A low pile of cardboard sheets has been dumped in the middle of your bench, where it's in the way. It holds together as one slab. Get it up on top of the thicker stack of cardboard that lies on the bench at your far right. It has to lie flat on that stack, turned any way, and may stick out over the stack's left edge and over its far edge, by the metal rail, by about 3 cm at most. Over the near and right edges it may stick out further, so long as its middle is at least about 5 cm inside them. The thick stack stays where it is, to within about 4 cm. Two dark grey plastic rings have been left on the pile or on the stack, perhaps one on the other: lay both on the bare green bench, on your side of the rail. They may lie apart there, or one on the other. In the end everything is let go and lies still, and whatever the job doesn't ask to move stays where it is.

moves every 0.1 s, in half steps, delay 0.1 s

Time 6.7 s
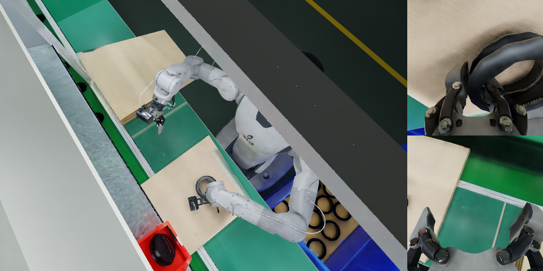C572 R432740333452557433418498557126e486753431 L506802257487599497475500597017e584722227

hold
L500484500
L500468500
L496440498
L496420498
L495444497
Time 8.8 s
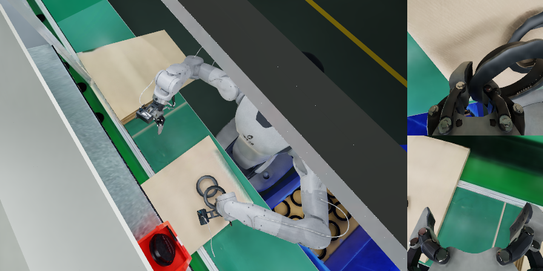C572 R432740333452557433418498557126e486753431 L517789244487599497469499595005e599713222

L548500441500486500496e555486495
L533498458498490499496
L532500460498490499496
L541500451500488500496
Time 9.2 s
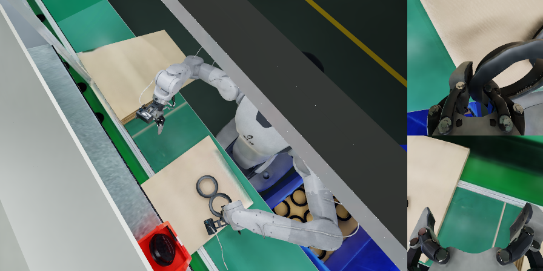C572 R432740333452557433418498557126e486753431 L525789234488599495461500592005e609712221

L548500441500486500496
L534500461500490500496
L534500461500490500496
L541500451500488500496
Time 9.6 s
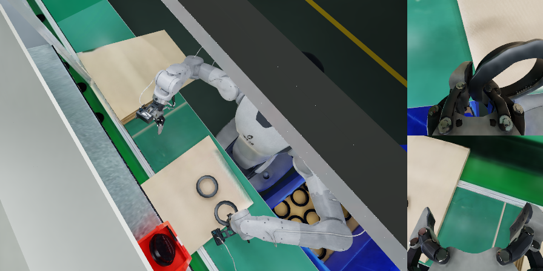C572 R432740333452557433418498557126e486753431 L533790225488599494454500589005e618712221

L548500441500486500496
L533500458500490500496
L533500458500490500496
L541500451500488500496
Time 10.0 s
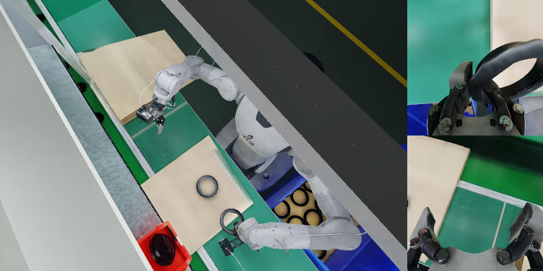C572 R432740333452557433418498557126e486753431 L540790216489599494448500585005e625712222

L549500439500484500496
L535500459500488500496
L533500458500490500496
L541500451500488500496
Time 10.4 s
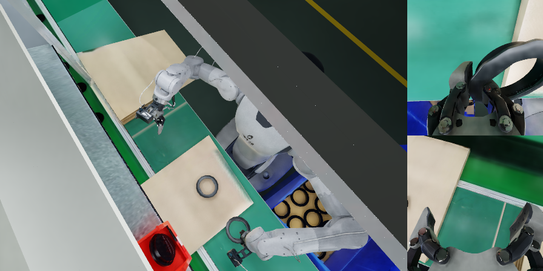C572 R432740333452557433418498557126e486753431 L548790206489599493441499580005e632713223

L549500439500484500496
L535500459500490500496
L535500459500490500496
L541500451500488500496
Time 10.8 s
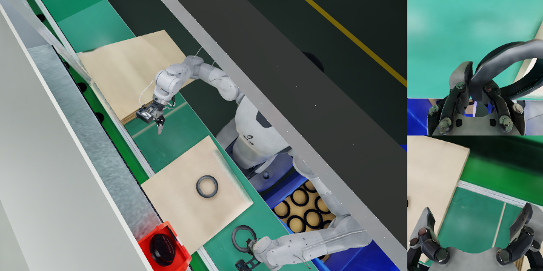C572 R432740333452557433418498557126e486753431 L556790197490599492434499576005e637714225

L549500439498484499496
L535500459500490500496
L535500459500490500496
L542500449500488500496
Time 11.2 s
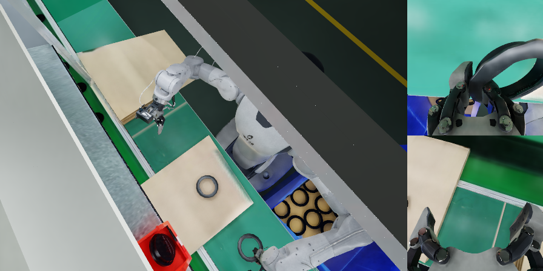C572 R432740333452557433418498557126e486753431 L563790187490599491429500570005e640714226

L551502440501484498496
L537502460501488498496
L537502460500490500496
L543502452500488500496
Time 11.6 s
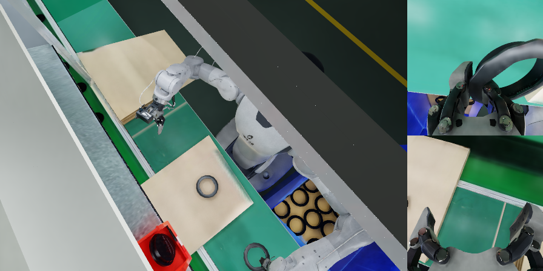C572 R432740333452557433418498557126e486753431 L571790177491599490423500564005e642714227

L552504441500484500496
L537504460500490500496
L531522466500490500496
L533542463500490500496
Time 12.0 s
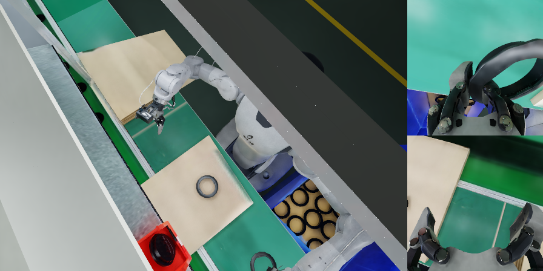C572 R432740333452557433418498557126e486753431 L579791168492599489419499558005e642715227

L532542469501492498496
L518552484
L504566497
L505550503
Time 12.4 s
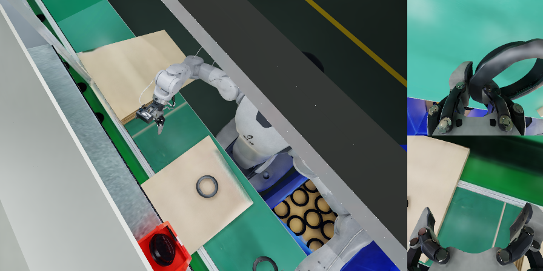C572 R432740333452557433418498557126e486753431 L582800163492599489416499555005e641716226

L505536503
L500532500
L503524504501500498540
L504510502501500498540
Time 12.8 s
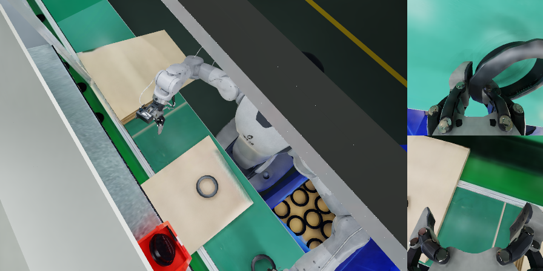C572 R432740333452557433418498557126e486753431 L583807163492599489416500555009e639718225

L500502500500500500537
L502502501500500500518
L502502501500500500507
hold
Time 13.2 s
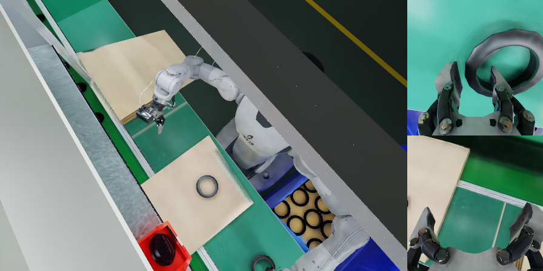C572 R432740333452557433418498557126e486753431 L583808163492599489416500555049e639718225

hold
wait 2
L500478500
L500454500
L494416499
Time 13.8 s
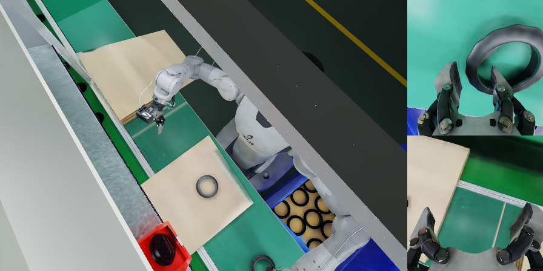C572 R432740333452557433418498557126e486753431 L584806164493599490416500555050e640717225

L490394502
L466400526498506504510
L446416549498512504510
L440452560499516502507
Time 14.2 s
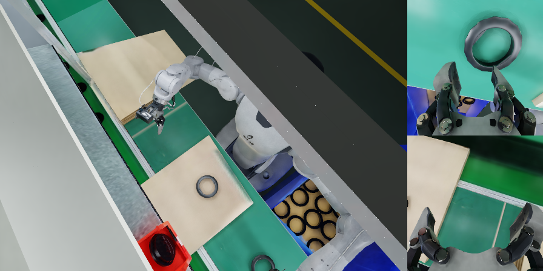C572 R432740333452557433418498557126e486753431 L581788168493599490417500556056e643715227

L444478558499516502500
L450494558500514500500
L466494539500510500500
L466494539500510500500
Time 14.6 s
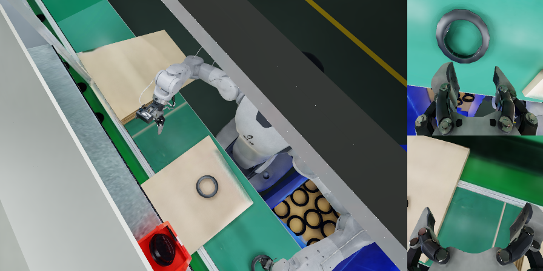C572 R432740333452557433418498557126e486753431 L571784179492599491423500564060e643714227

L458496547499510502500
L448496557499514502500
L464496538500510500500
L463494540500510500500
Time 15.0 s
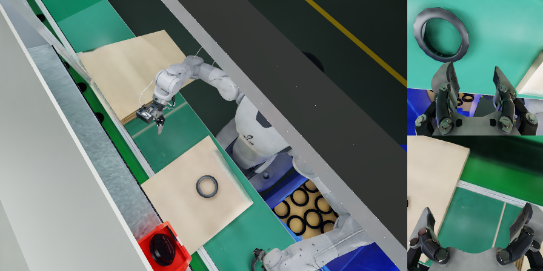C572 R432740333452557433418498557126e486753431 L563784188491599491428500569060e641713226

L457494548499512502500e484506492
L449494560499516502500e477506492
L467498542500510500500
L466498539500510500500
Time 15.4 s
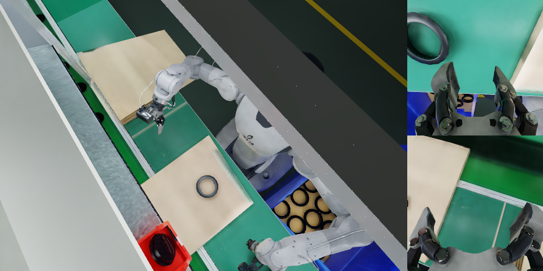C572 R432740333452557433418498557126e486753431 L556784197490599492434500575060e638714225

L459498549500510500500
L449498560500514500500
L466498539500510500500
L466498539500510500500
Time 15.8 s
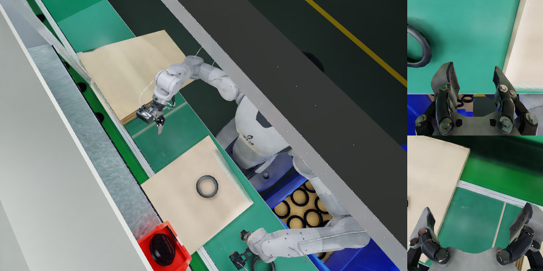C572 R432740333452557433418498557126e486753431 L548784207490599492439500579060e633713223

L459498549500510500500
L451498561500514500500
L468498540500510500500
L466498539500510500500
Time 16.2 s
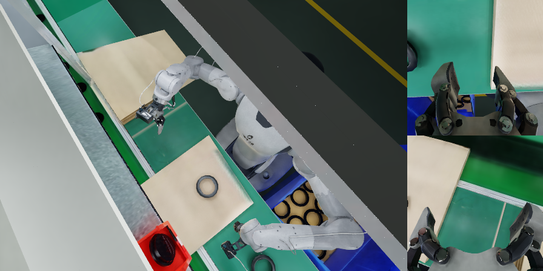C572 R432740333452557433418498557126e486753431 L541783216490599493445500584060e626712222

L459498549500510500500e460484496
L449498560500514500500e451482497
L469496536499510502500
L469498538499510502500
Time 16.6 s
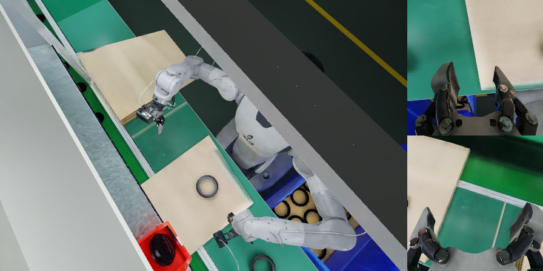C572 R432740333452557433418498557126e486753431 L533783225489599494451500587060e618710221

L460498547500510500500
L449496560500514500500
L467498537500510500500
L467498537500508500500e460482505
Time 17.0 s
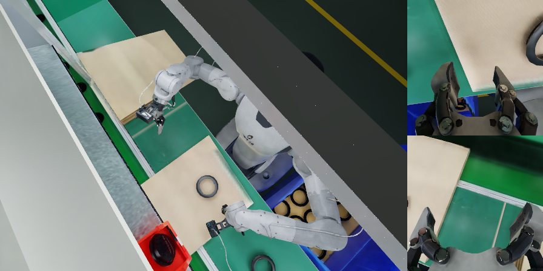C572 R432740333452557433418498557126e486753431 L526783235488599495458500591060e610710221

L460498547500510500500e449482509
L452496555497514501500
L468498536500508500500
L466498539500508500500
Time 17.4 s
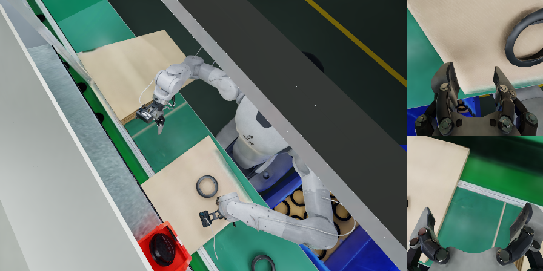C572 R432740333452557433418498557126e486753431 L518783244488599496465500594060e600708223

L460500547500510500500
L456502556500514500500
L467500537500508500500
L479514526500504500500e471494510
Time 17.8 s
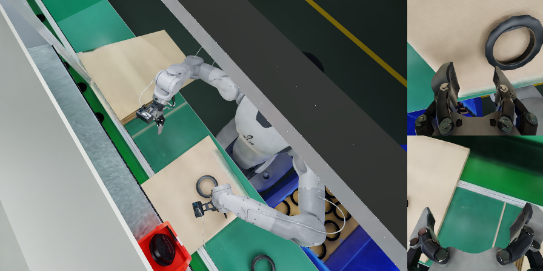C572 R432740333452557433418498557126e486753431 L511783253488599497472500596060e591708225

L486526516500504500500e479500508
L491530509
L491524509
L494520508
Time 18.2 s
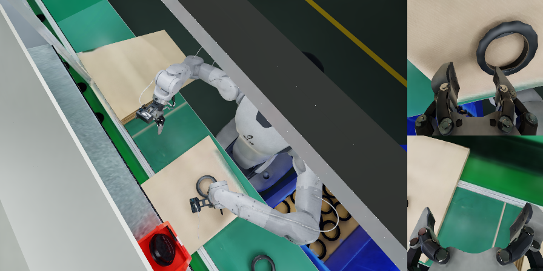C572 R432740333452557433418498557126e486753431 L508788256488599497474500597060e587708226

L495516506500502500500
L496516505
L495514506
L495514506
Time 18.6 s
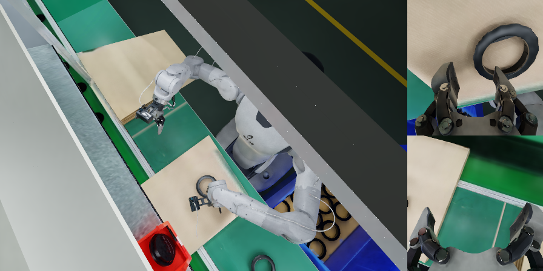C572 R432740333452557433418498557126e486753431 L507791257488599497475500597060e585710227

L496512505
L499508502
hold
hold
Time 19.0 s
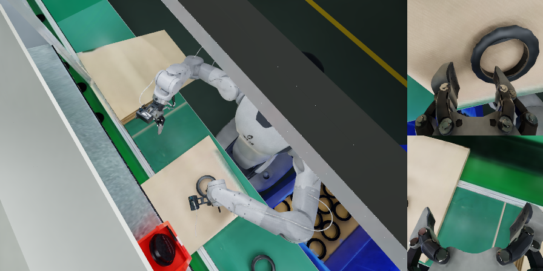C572 R432740333452557433418498557126e486753431 L507793258488599497475499597060e584711227

hold
L498514499
L499526502
L502536501
L502538501
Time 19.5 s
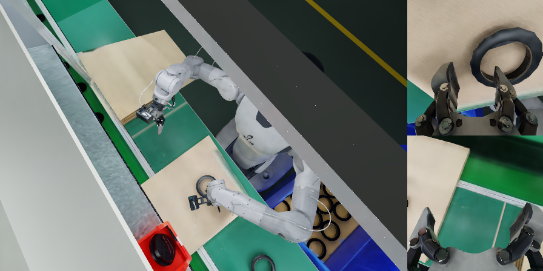C572 R432740333452557433418498557126e486753431 L506796258487599497475500597060e584713227

L502536501
L502534501
L500520500500502500460
L502506501500502500460
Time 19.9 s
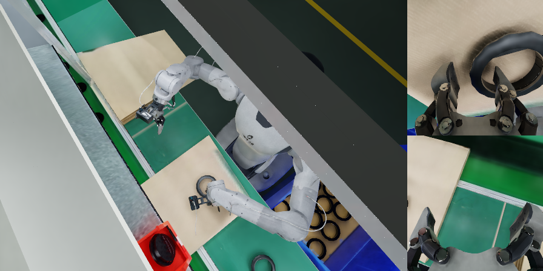C572 R432740333452557433418498557126e486753431 L507803258488599497475500597054e583716227

L500500500500500500460
L500500500500500500471
L500498500500500500483
L500498500500500500484
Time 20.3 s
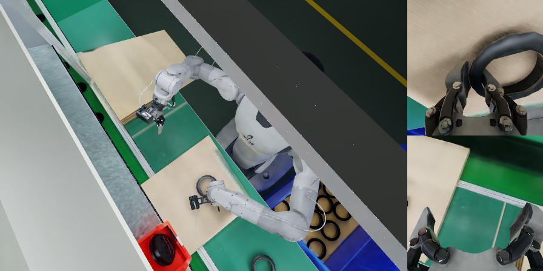C572 R432740333452557433418498557126e486753431 L507803258488599497475500597016e583716227

L498498499500500500485
L498500499500500500485
L500482500
L500466500
L496438498
L496420498
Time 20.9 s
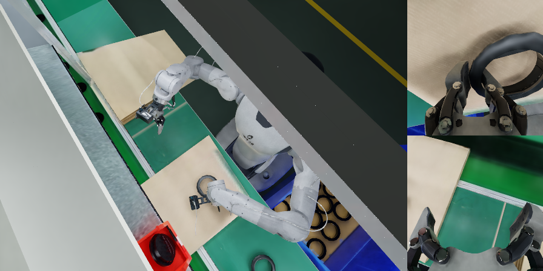C572 R432740333452557433418498557126e486753431 L507799258489599497475500597016e583714227

L494442499
L494476499
hold
hold
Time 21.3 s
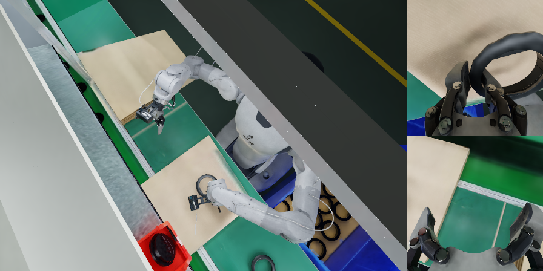C572 R432740333452557433418498557126e486753431 L506791258488599497475500597016e585710227

L518494486
L536492475
Re508472521 L551492462
Re510464527 L557494458500498500490
R498502504 L556496456
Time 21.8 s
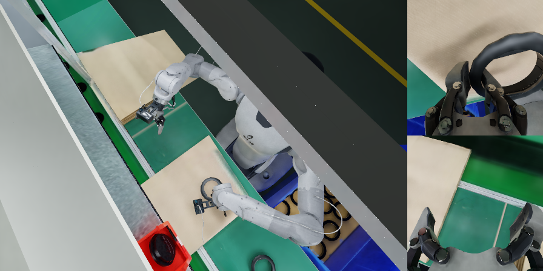C572 R433740333453556432418499557126e487751432 L514790253488599497475500597016e593709224

L558498457500496500490
L560500458
Re505480513 L561500456500496500490
Re507478514 L538500471
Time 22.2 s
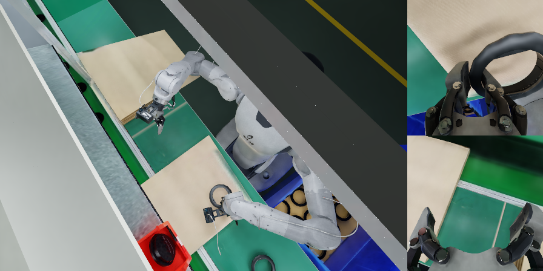C572 R432740333452557433418499557126e487748434 L526790244488599497473500596016e607708222

R498502504 L538500471500496500490
L549498466500496500490
L561500456
L537500473
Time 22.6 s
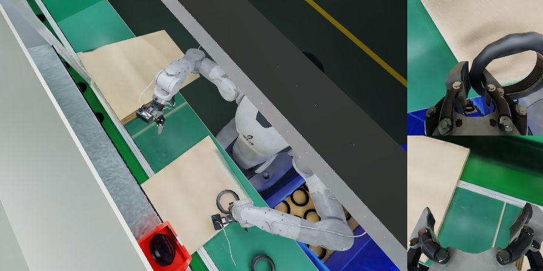C572 R432740333452557433418498557126e488746436 L535790237488599496470500595016e618709222

Re503486508 L538500471500496500490
Re505484509 L548498463500496500490
L562500454500494500490
L537500473
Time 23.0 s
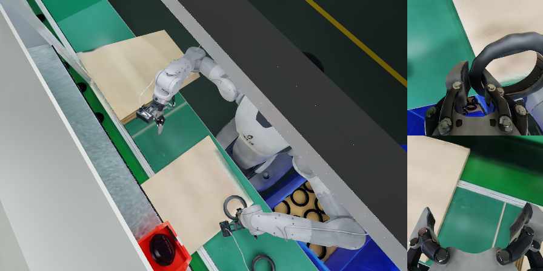C572 R432740333452557433418498557126e489744437 L544790230488599496468500595016e628710223

L539500474500496500490
L550498464500496500490
L559500455500494500490
L535500472
